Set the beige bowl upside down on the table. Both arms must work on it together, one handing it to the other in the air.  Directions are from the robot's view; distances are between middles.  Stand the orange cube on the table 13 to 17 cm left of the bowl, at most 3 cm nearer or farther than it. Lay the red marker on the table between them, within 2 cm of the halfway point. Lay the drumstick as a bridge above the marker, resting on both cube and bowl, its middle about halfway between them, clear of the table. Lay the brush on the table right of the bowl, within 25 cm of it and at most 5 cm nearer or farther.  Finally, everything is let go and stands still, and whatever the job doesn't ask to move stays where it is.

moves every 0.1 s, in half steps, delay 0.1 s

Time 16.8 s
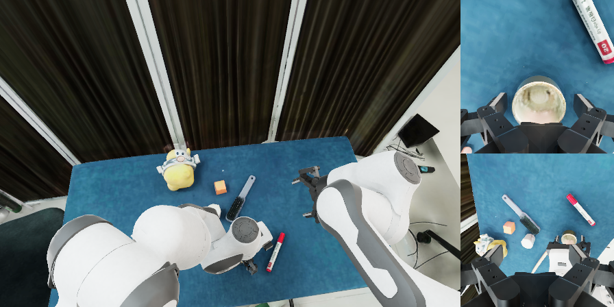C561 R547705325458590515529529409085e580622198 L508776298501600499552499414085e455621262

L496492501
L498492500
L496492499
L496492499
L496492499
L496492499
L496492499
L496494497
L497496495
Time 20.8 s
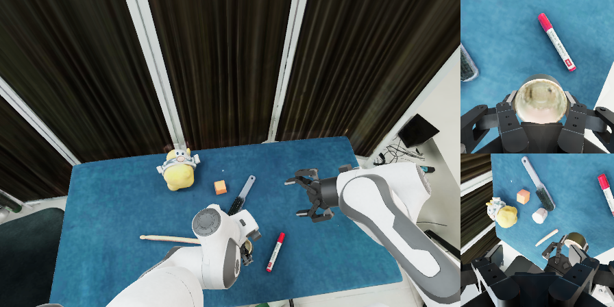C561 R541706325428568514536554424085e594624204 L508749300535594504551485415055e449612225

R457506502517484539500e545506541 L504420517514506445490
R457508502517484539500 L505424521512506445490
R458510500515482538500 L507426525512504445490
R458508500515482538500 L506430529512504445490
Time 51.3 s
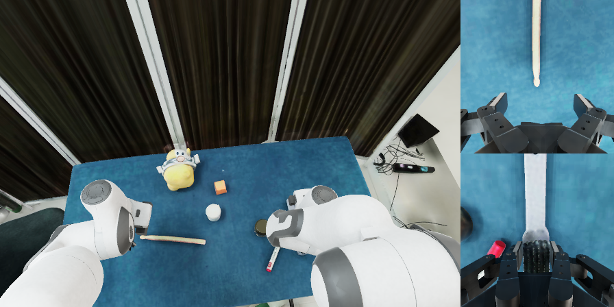C561 R559773319498600498599502514034e556615261 L421748312500600500493500400085e441611224

R512508528505500495490
R510508526505500495490
R510508526
R509508521
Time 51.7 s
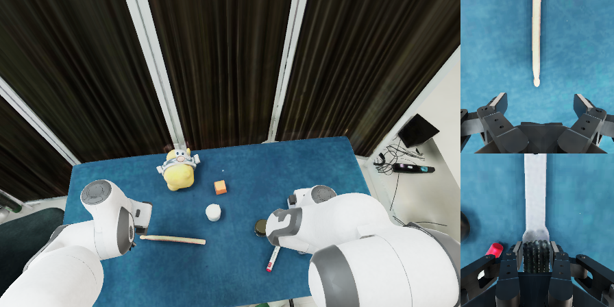C561 R559773321499600500599501513034e555616263 L421748312500600500493500400085e441611224

R508508515
R505504509
R501502504
hold
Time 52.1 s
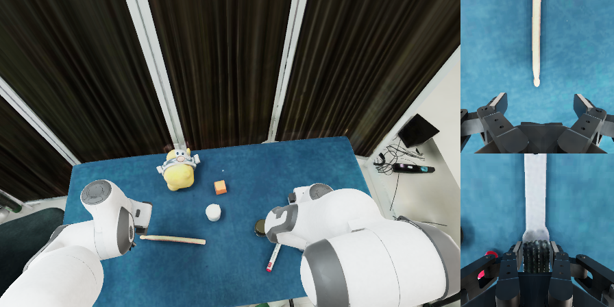C561 R560775323501600500599499514034e553617265 L421748312500600500493500400085e441611224

R498496498
R496496497
R498496498
R498496498
R498496498
R498496498
R498496498
R498496498
R498496498500500502532
R496496497500500502532
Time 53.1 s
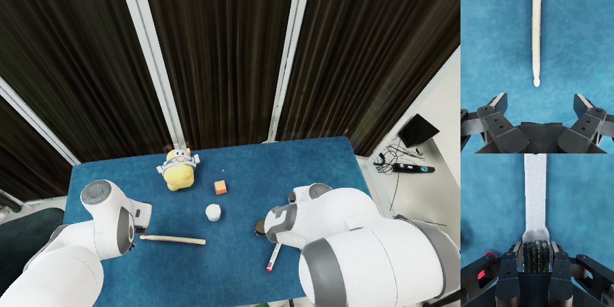C561 R560775323501600500599499514034e552617265 L421748312500600500493500400085e441611224

R496496497500500502532
R496496497500500502524
R496496497500500502510
R499496496
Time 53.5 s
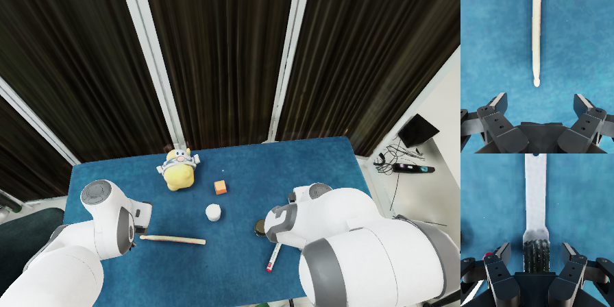C561 R560775323501600500599499514066e553617265 L421748312500600500493500400085e441611224

R499498496
R499498494
R501500494
R501500494
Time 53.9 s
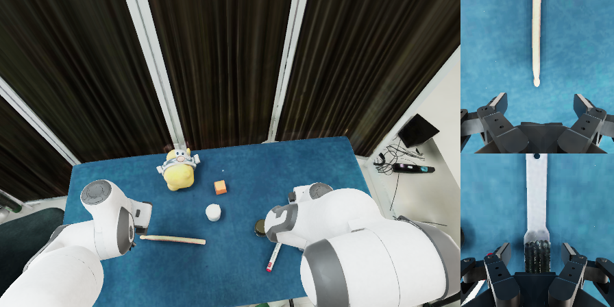C561 R560774323500600501599500514066e553617265 L421748312500600500493500400085e441611224

R501500494
hold
R500476498
R500452500
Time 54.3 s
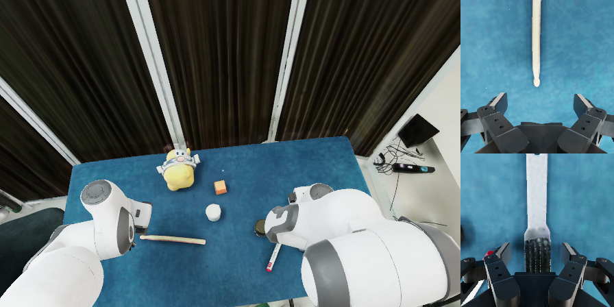C561 R561773323501600500599499515066e557615262 L421748312500600500493500400085e441611224

R489426494500510500500
R470410484500522502500
R446416466500536502500e625478376
R432426454500544502500
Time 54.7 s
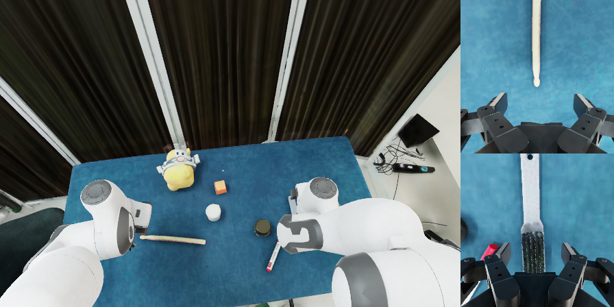C561 R560765321503600497600497507066e566613253 L421748312500600500493500400085e441611224

R427450445500546500500
R428474441499546496500
R451492459499534494500
R461502462497530492500
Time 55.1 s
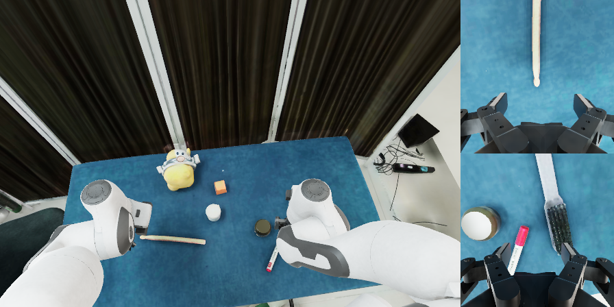C561 R547758312500600495599499484066e576612241 L421748312500600500493500400085e441611224

R468506469497530490500
R468506471497530492500
R471504478499524494500
R471502480499522494500
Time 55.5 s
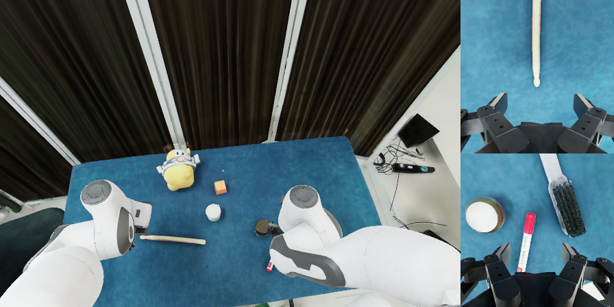C561 R544759308502600493596496473066e575612239 L421748312500600500493500400085e441611224

R473500480499520496500
R470500482499518496500
R470500484498516498500
R472500484498516498500
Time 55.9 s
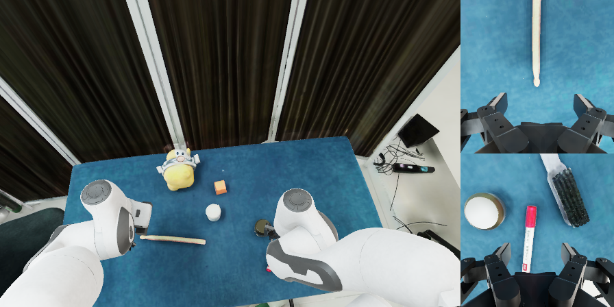C561 R542759306504600492594494466066e575612239 L421748312500600500493500400085e441611224

R472500484498516498500
R472500484498516498500
R474500486498514498500
R479500489500510500500
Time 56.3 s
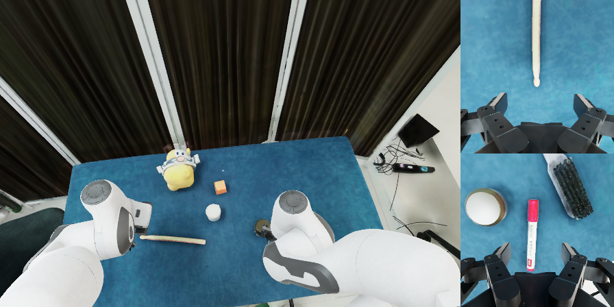C561 R540759304504600491592493462066e574612239 L421748312500600500493500400085e441611224

R485500494500508500500
R486498496500508500500
R488498496500508500500
R488498496500506500500
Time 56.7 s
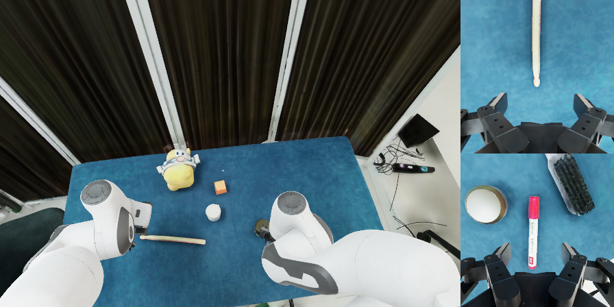C561 R539759303503600491591493460066e574612239 L421748312500600500493500400085e441611224

R488500496
R490500497
R496500499
hold
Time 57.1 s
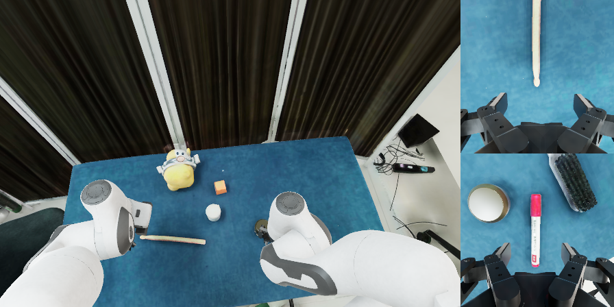C561 R537759303503600491591493459066e574612239 L421748312500600500493500400085e441611224

hold
hold
R504526499500500498489
R505546497500500498489
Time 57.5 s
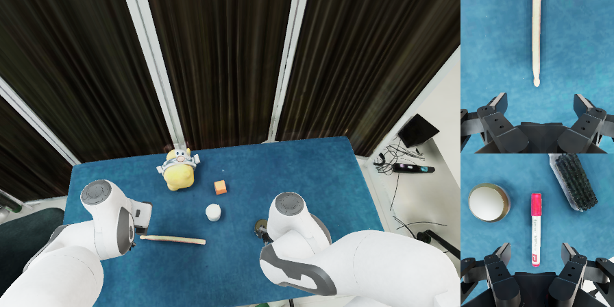C561 R537759303503600491591493458065e573612240 L421748312500600500493500400085e441611224

R505560497500500498490
R508570501
R511570506
R517564510501496494500
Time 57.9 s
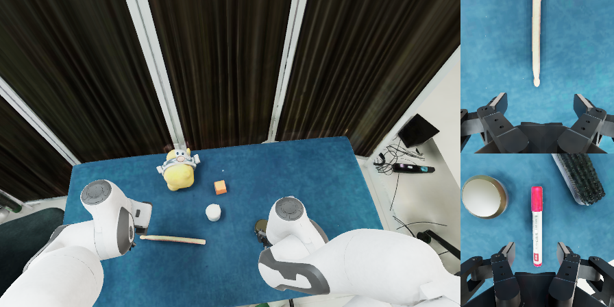C561 R536765300501600491590495456055e569612244 L421748312500600500493500400085e441611224

R518556513501496494500
R516546514503496496500
R516540516503494496500
R516538518503494496500
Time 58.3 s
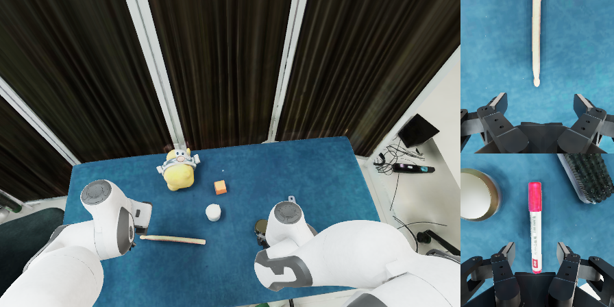C561 R536770299501599490589494456055e563612250 L421748312500600500493500400085e441611224

R516536518503494494500
R516536518503494494500
R515532520503494494500
R515526520505494493500
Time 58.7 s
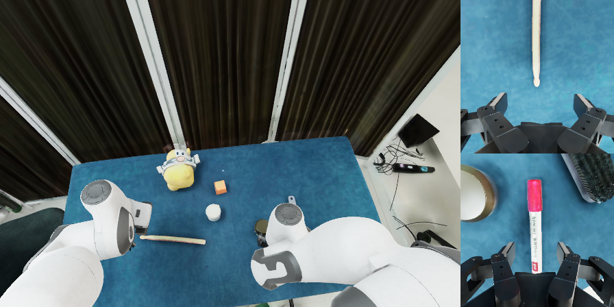C561 R536772299500599489589495455055e559613252 L421748312500600500493500400085e441611224

R515522522505492493500
R513518522505494493500
R513516522505494495500
R513516522505494495500
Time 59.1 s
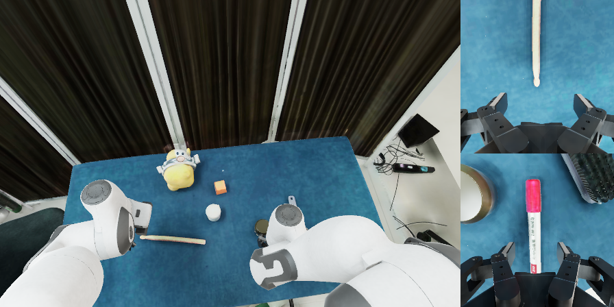C561 R537773299501599490590495456055e557613254 L421748312500600500493500400085e441611224

R514516518503494494500
R512516514501496494500
R509512507499498494500
R505508505
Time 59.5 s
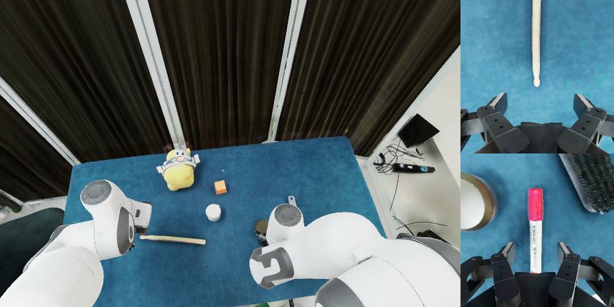C561 R538775302503600491590493458055e555614256 L421748312500600500493500400085e441611224

hold
hold
R498494498
R499494496
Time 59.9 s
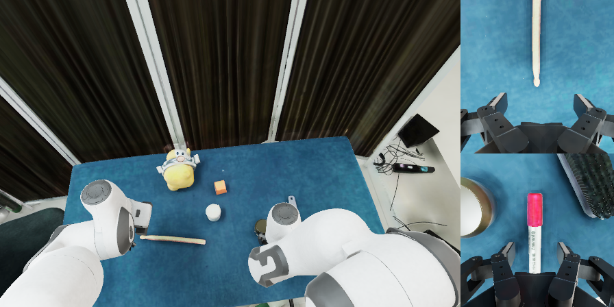C561 R539776302505599491591492458055e552614257 L421748312500600500493500400085e441611224

R497494495
R497494495
R495494495
R495494495
R497494495
R497494495500500502460
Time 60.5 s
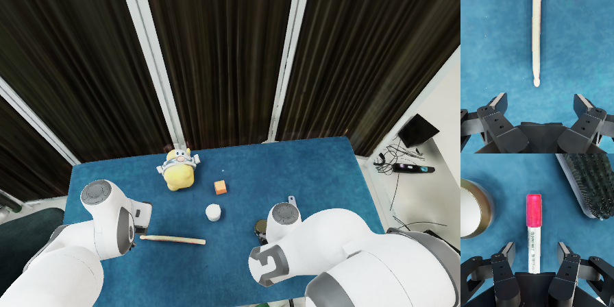C561 R539776302505599491590492458055e552614257 L421748312500600500493500400085e441611224

R497494495500500502460
R497496493500500502460
R499496492500500502463
R501498492498500502479
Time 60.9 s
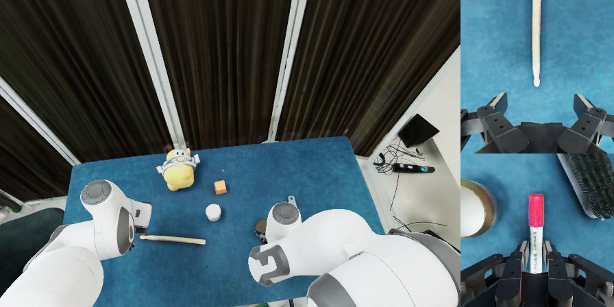C561 R538775303504600492590493458015e553614257 L421748312500600500493500400085e441611224

R501500492498500500485
R503500494500500500485
R502500498500500500485
hold
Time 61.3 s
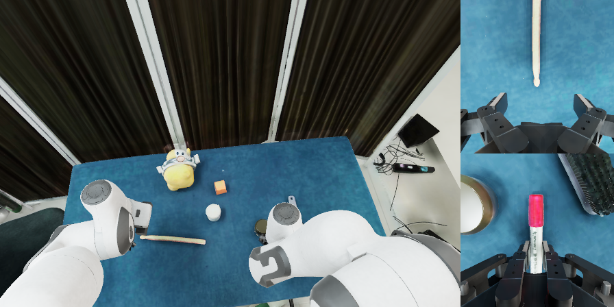C561 R538775301504599491590493458015e554614256 L421748312500600500493500400085e441611224

hold
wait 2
R499474506
R499448508
R486414516500490502490
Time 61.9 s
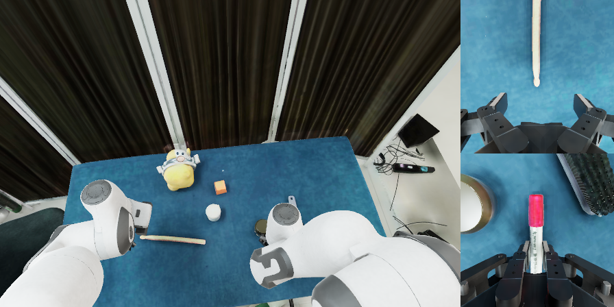C561 R539774301506599491591491459015e558613253 L421748312500600500493500400085e441611224

R470386526501482504490
R447392543501472504490
R434410553503468505490
R432440551502466500490
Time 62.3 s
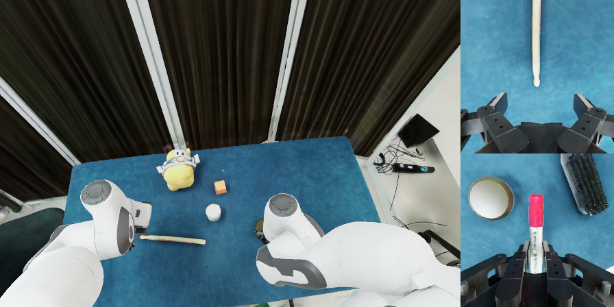C561 R533759305504600492595494468015e571612244 L421748312500600500493500400085e441611224

R426472552501462496490
R420494553499460494490
R420506553497462493490
R419528557495462491490
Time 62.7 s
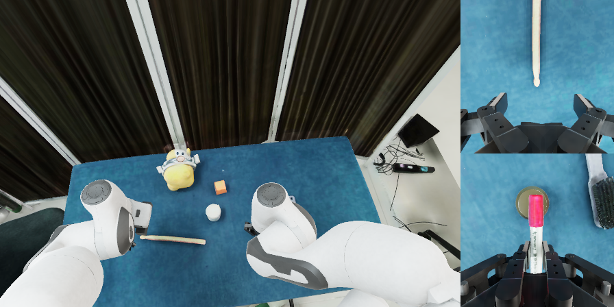C561 R521753311503600495599497488015e569612244 L421748312500600500493500400085e441611224

R419546559495460489490
R425554556495464489490
R436574550497468490490
R447584543499472492490
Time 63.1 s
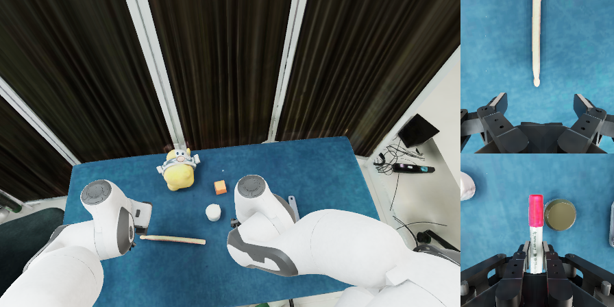C561 R513755316506600494600495503015e559612250 L421748312500600500493500400085e441611224

R458586537501474494490
R472582528501482494490
R477574523501490496490
R481564520501494496490
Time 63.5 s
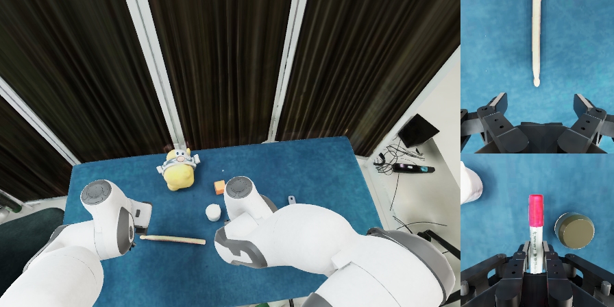C561 R510764318508600495599493513015e547615255 L421748312500600500493500400085e441611224

R481556518
R484548516
R484544516
R486544516
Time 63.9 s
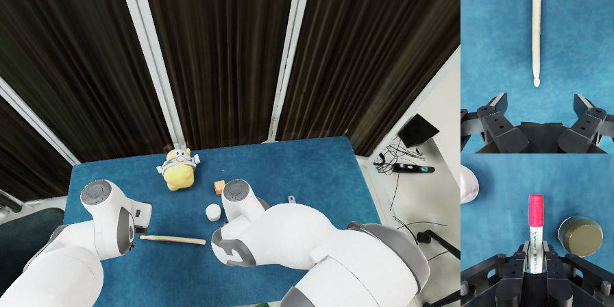C561 R510768319509599496599492514015e542617257 L421748312500600500493500400085e441611224

R486546516
R486548514
R488544514
R488538514
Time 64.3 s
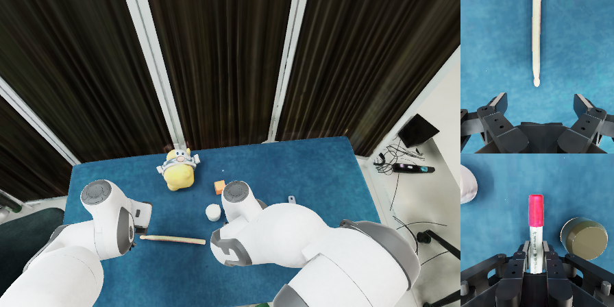C561 R510770319509599496599492514015e540618259 L421748312500600500493500400085e441611224

R488534514
R486530514
R486528514
R486528514
